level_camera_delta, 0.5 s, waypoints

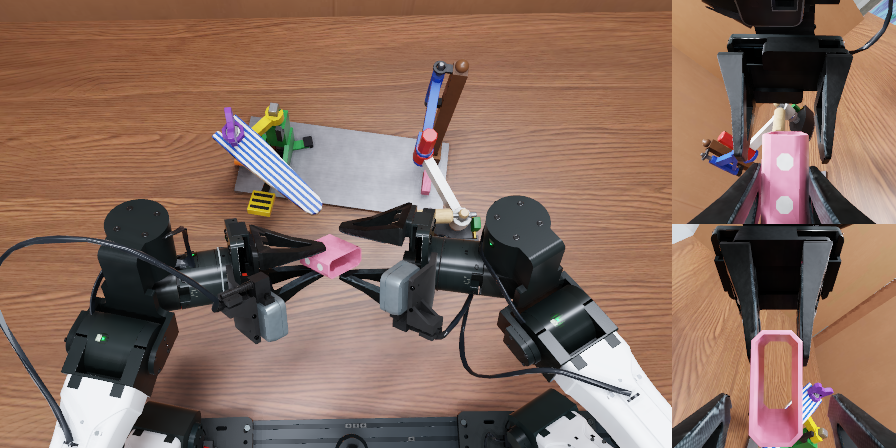R 19 614 178, -97 19 18, -1 -71 71, 58. L -24 607 166, 96 17 21, 3 70 -71, 23. Camera 912, 0 95 33, 100 0 0

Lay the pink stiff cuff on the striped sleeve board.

R541495495497501498501 L500500500500500500477
